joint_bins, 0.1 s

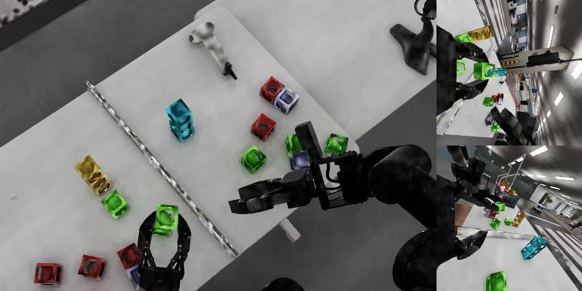R joints 27 -33 -13 -114 -67 49 24, 333 -185 154, 52 74 -42, 23 -59 -77, 74. L joints -12 35 -65 -92 17 -16 17, 399 -46 146, 72 -67 -15, -69 -71 -13, 44. Camera 153 16 1167, 28 -23 -93, -64 -77 0

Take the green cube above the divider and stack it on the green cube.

132 131 121 122 124 131 112 196 132 123 134 124 132 140 136 0
